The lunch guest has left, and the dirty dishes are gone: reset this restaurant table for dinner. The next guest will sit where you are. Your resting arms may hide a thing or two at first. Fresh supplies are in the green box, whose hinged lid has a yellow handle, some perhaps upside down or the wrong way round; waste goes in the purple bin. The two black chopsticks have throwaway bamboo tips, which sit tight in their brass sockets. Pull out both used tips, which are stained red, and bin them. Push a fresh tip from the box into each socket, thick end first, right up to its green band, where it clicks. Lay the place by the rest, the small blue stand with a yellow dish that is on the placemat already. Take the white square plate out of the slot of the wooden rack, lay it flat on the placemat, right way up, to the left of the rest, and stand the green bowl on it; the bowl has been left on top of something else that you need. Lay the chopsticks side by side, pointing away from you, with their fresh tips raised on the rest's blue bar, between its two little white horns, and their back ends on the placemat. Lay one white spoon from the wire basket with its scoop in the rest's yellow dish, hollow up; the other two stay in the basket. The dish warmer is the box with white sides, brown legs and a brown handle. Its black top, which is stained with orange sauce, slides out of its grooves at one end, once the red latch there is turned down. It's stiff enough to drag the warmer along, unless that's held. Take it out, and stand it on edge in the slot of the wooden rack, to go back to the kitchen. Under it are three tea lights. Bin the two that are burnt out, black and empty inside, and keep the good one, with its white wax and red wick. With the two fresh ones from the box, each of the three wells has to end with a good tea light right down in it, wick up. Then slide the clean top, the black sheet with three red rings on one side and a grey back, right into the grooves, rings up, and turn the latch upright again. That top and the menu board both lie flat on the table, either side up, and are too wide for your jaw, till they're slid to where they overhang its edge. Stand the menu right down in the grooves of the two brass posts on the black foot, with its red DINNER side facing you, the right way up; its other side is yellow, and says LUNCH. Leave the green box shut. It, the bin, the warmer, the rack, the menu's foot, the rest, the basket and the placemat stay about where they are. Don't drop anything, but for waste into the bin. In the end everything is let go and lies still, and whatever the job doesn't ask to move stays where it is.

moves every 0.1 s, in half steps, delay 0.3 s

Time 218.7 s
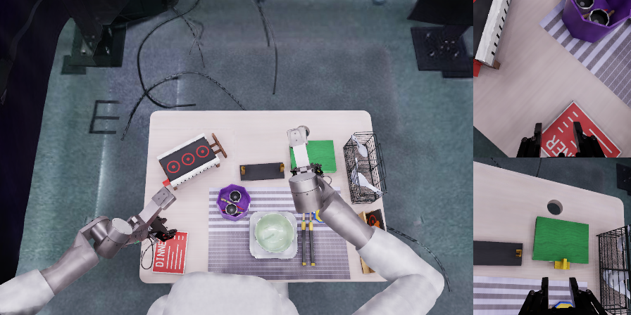C569 R549774345518584552596474511027e602715265 L449800302537590522565492424043e369712238

R611464503495530477500e498350543 L530492451498564533500
R574466512502518484500e495408521 L526494454496560529500
R524478515503504494500 L522496455491558525500
R501494504 L516496470495546519500
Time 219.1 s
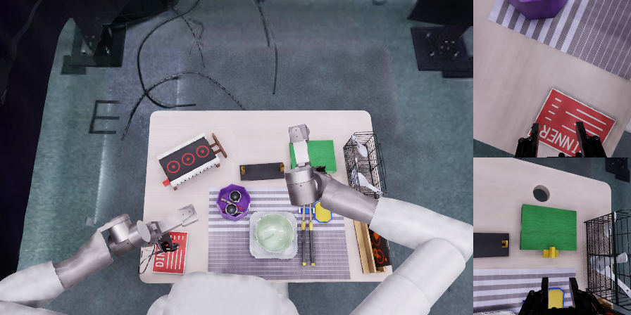C569 R564771343535584541593462497027e605692277 L452800292519598509528503404049e372713249

L510496483498532514500
Re491474509 L506498487497520508500
Re489468512 L507498491499512504500
R503494504 L501498496500506502500
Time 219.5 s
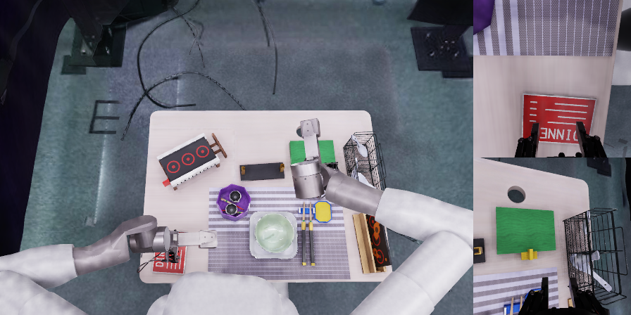C569 R566770343537583541592461496027e604683279 L455800286508600500499500400049e376711261

R500496502
hold
hold
hold
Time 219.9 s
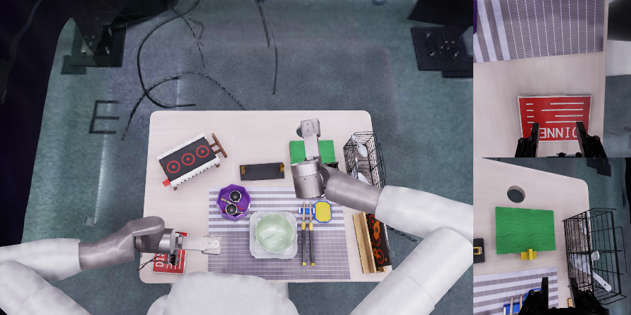C569 R566770344537583542592461496027e604681279 L455799285506600500495500400049e377710264

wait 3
R521504505
R544506508
R579508513
R593510517
R596514519
R587518518
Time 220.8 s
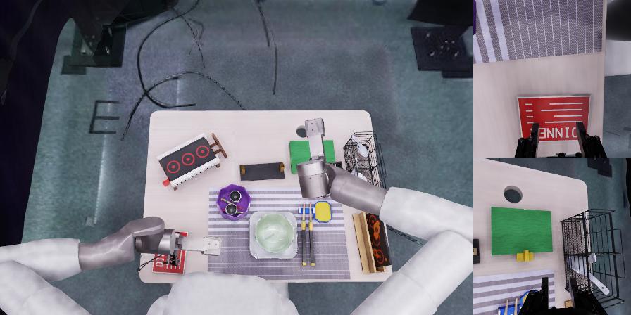C569 R575771346536583542592461498027e607681275 L455799285506600500495500400049e377710264

R563524516
R542530514
R526534513
R520532511
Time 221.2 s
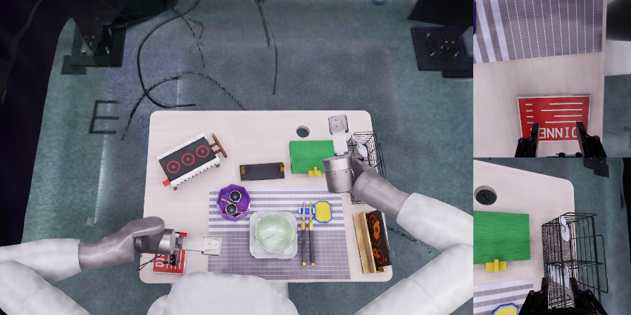C569 R589775350536583542592461497027e611681271 L455799285506600500495500400049e377710264

R513524508
R509518505
R506510501
R504506499
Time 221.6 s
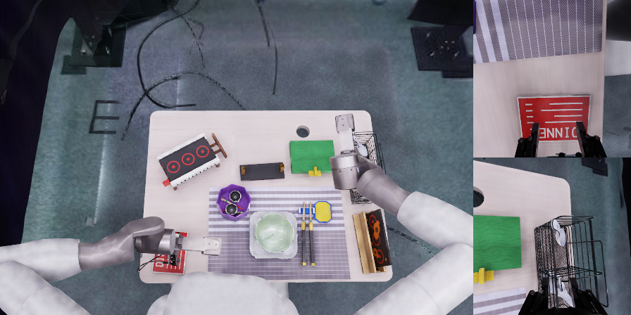C569 R592780352537583542592461496027e610683272 L455799285506600500495500400049e377710264

R504504497500500498472
R502504498500500498472
R502502498500500500484
hold
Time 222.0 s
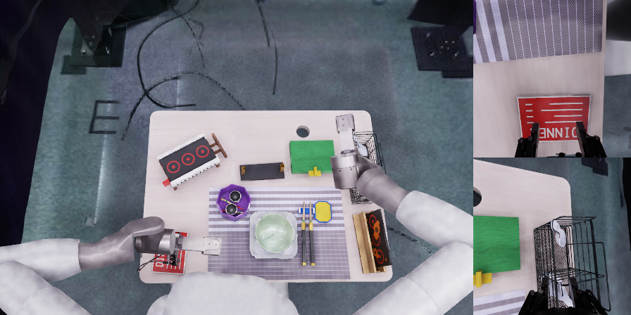C569 R592780353537583542592461496016e610683272 L455799285506600500495500400049e377710264

hold
hold
hold
hold
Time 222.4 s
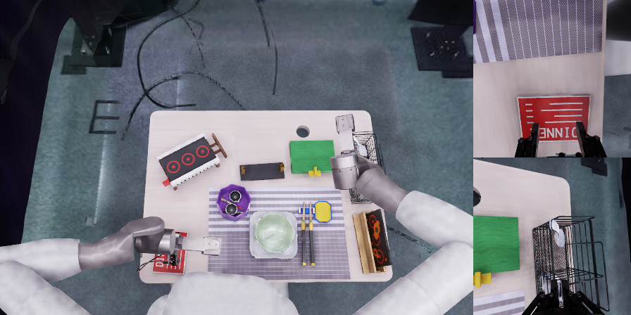C569 R592780353537583542592461496004e610683271 L455799285506600500495500400049e377710264

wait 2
R506486497
R509468495
R512440496
R512420502
R511402507
R511394507
R503388508506498497496
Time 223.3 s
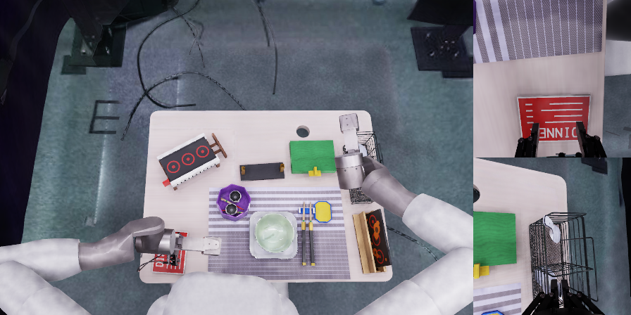C569 R594770350537584540592461498004e613680266 L455799285506600500495500400049e377710264

R497386506507494493496
R464412503513472478496e506494485
R433442499517454463496e500502500
R411474484513446460496
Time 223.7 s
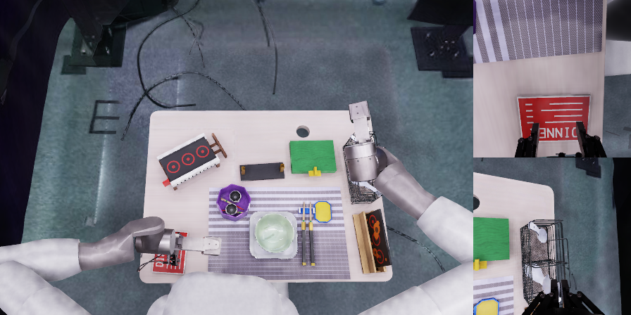C569 R594750350539581545590456501004e616676262 L455799285506600500495500400049e377710264

R409484482513446460496
R402514477509444466496
R393540474508442473496
R404576461503446481496
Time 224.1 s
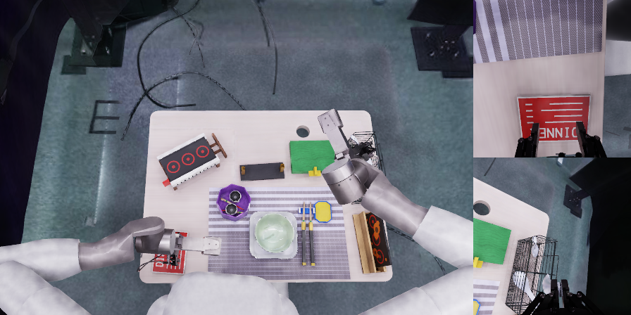C569 R577743348538563568569432524004e615677263 L455799285506600500495500400049e377710264

R417598453500448486496
R456612433503452477496
R487612421510454470496e511566476
R513614405513454466496e518568457
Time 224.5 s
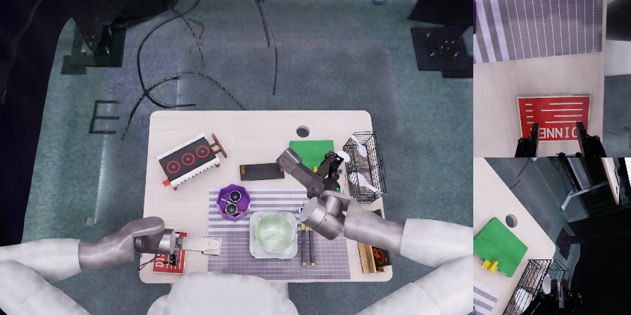C569 R560754343519555581548423541004e614681265 L455799285506600500495500400049e377710264

R534612398517456463496
R538606396519452463496
R533594403519450465496
R535588404517450465496
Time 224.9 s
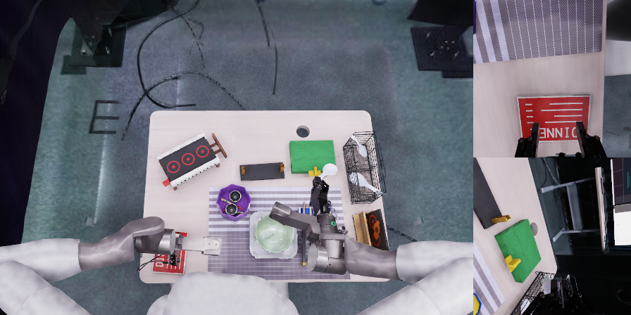C569 R558773328500540591514410540004e616691261 L455799285506600500495500400049e377710264

R530578409520446467496
R527568420520448471496
R522564426518452473496
R513546446513462480496
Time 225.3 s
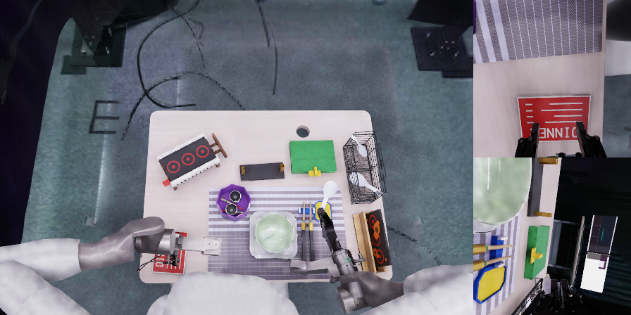C569 R563788310471528592479405522004e617699254 L455799285506600500495500400049e377710264

R509534460510472486496e500522482
R503518479507484493496e503514477
R508514487503492494496
R503504494502496498496
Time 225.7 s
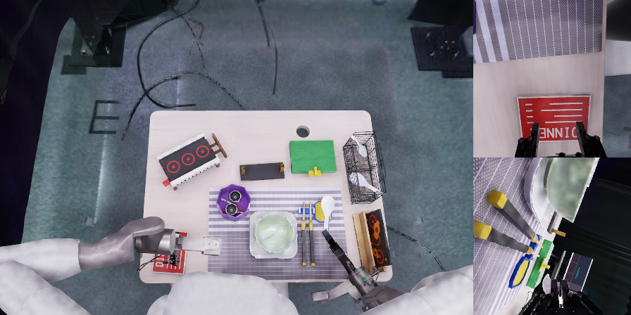C569 R565798299449524583462408504004e616704253 L455799285506600500495500400049e377710264

hold
hold
R499496504
R499496504
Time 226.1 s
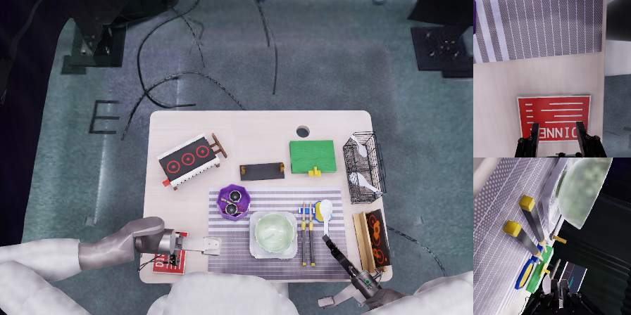C569 R566800296448525582459409502004e616706251 L455799285506600500495500400049e377710264

R499498504
R498498502
R498498502
R498498502
R498498502
R498498502
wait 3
R498518502504500499496
R496536503
R494546497502498500496
R495542497e487542480
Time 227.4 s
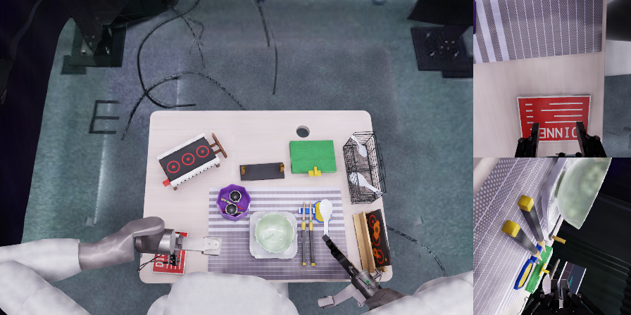C569 R567800297448523582460408500004e615708251 L455799285506600500495500400049e377710264

R497532496e496528472
R505522495
R503512495
R500506498
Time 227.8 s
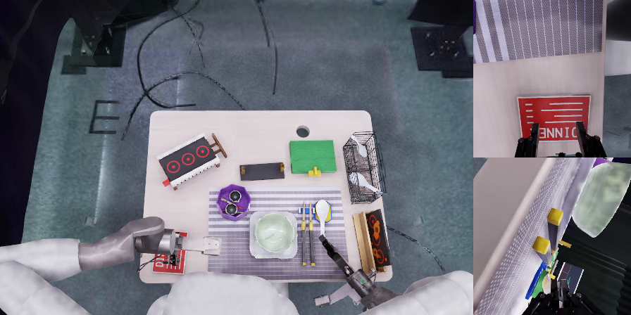C569 R566808298447522582460408498004e612714251 L455799285506600500495500400049e377710264

R500506498
R500506498
R500506498
R500506498
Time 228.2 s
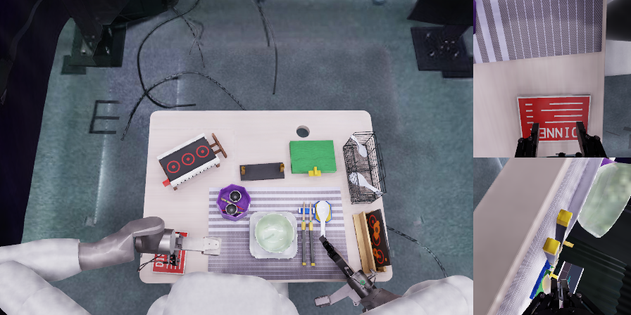C569 R566809298447521582460408498004e612716249 L455799285506600500495500400049e377710264

R500506498
R500506498
R500504498500500498514
R500504498500500498512
R500506498498500500509
R500506498
R500506498
R500504498
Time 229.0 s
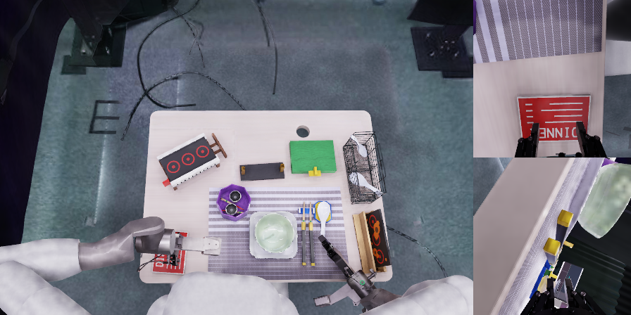C569 R566809298447521582460409498015e612715249 L455799285506600500495500400049e377710264

R500504498
R500506498
R500506498
R500506498
R500504498
R500504498
R502506498
R502506498
R501502496486500500500
R501500496474500500500
R502498484472500500500
R503494479474502502500e528452470
R502498471478502501500e523462464
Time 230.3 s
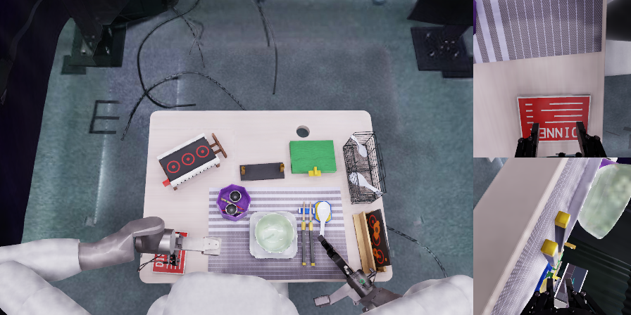C569 R565810296447531579460409509015e615711248 L455799285506600500495500400049e377710264

R506498469484502500500
R501484465490500499500
R501468465494500499500
R503462475
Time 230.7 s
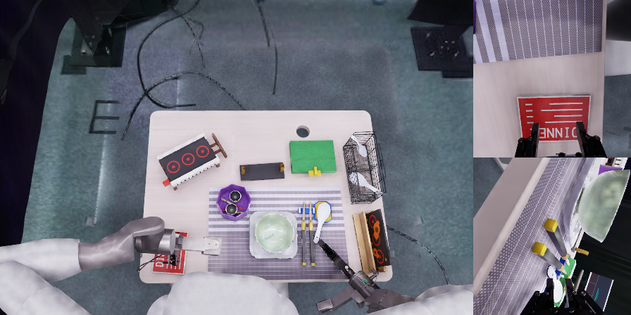C569 R565809290447541574461411522015e619703244 L455799285506600500495500400049e377710264

R503466481
R503476490
R503484494
R502492498
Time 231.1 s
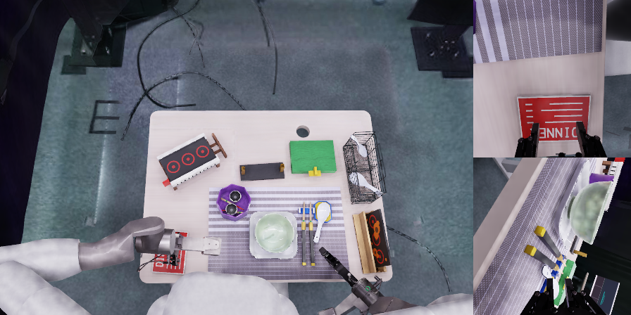C569 R565803286447543573460411523015e621698240 L455799285506600500495500400049e377710264

R504498497
R502500498
hold
L512518502
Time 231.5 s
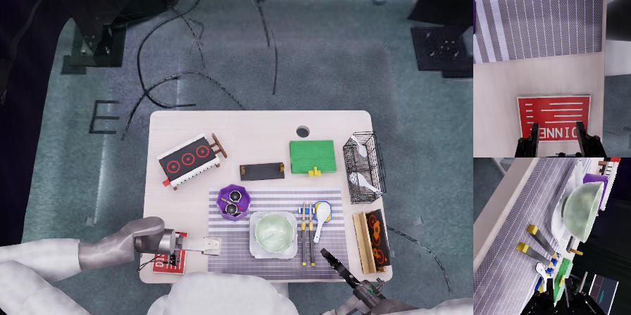C569 R565801285447543573460411523015e622696239 L455799285506600500495500400049e378711264

L525534503
L538554499
L544566498
L530558496
L512544498
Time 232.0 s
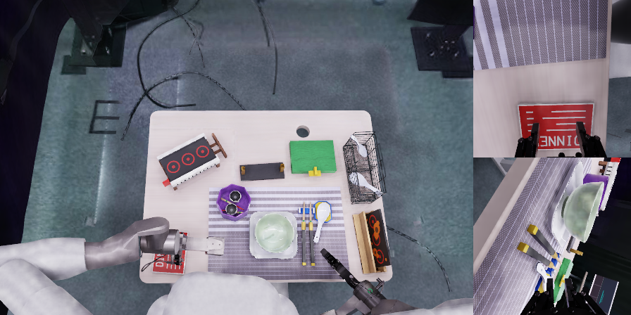C569 R565801285447543573460411524015e622696239 L461807286506600500495501400049e381716266

L500530500
L500520498
L502510498
L502504500
